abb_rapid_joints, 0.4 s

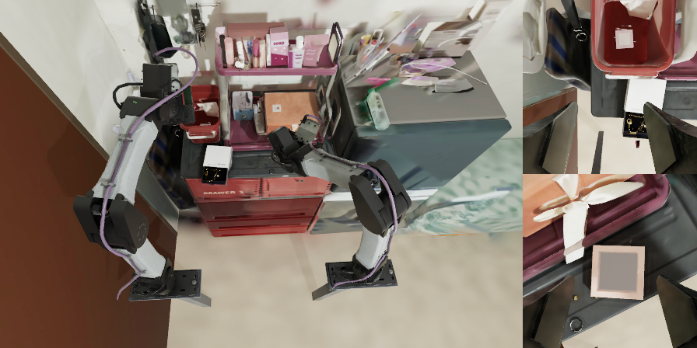R joints 35 106 69 -19 43 52, 407 -134 75, 73 -33 -60, -48 -87 -9, 87. L joints -10 98 100 -47 -7 -7, 446 241 248, 72 0 -70, 1 -100 1, 69. Camera -122 24 923, 47 -3 -88, -5 -100 1
T_ROB_R: MoveAbsJ [34.7,106.2,68.8,-18.6,43.3,52.2], vmax, fine, tool0;
T_ROB_R: g_MoveTo 87.0;
T_ROB_L: MoveAbsJ [-9.7,98.3,100.3,-46.6,-6.9,-7.4], vmax, fine, tool0;
T_ROB_L: g_MoveTo 68.9;

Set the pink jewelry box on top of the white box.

T_ROB_R: MoveAbsJ [34.7,111.3,72.0,-17.5,45.5,53.1], vmax, fine, tool0;
T_ROB_L: MoveAbsJ [-2.2,86.6,88.8,-47.4,-2.6,-2.6], vmax, fine, tool0;
T_ROB_L: g_MoveTo 77.2;
